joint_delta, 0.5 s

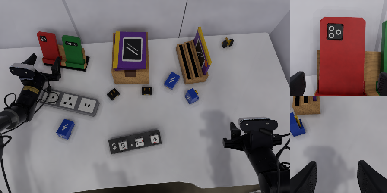R joints -3 45 -29 -9 30 3, 246 -329 151, 73 -10 -68, -4 -99 10, 49. L joints 6 126 -65 24 -53 -15, 566 298 71, 97 -22 -11, -22 -98 1, 86. Camera 100 -34 799, 37 -3 -93, -7 -100 0

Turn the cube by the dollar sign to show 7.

R758571601243247576499 L444144740439826511501
